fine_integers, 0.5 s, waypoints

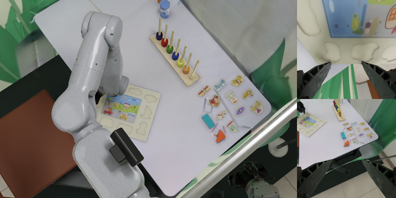R 387 -242 181, 21 53 -82, 93 -37 0, 78. L 113 385 13, -28 37 -89, -80 -60 0, 78. Camera 15 -169 1780, 15 21 -97, 81 -59 0
38666,-24173,18061,-22503,-15166,-7037,7780,11282,38499,1312,-25621,12719,6274,7755

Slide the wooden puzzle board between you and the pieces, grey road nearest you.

38661,-24155,18055,-22493,-15187,-7030,7816,14575,35633,1209,-24955,13770,5961,7840
